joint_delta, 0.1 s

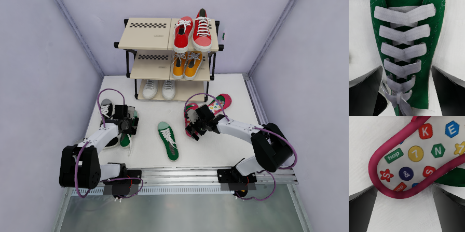R joints 34 88 46 -18 -8 -14, 254 -111 25, 31 39 -87, 78 -62 0, 87. L joints -4 75 37 -24 -8 7, 267 313 33, 48 10 -87, -12 -98 -18, 77. Camera -113 16 849, 50 1 -86, -1 -100 -1

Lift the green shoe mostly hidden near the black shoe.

R498411543330478497501 L453471603349467443460
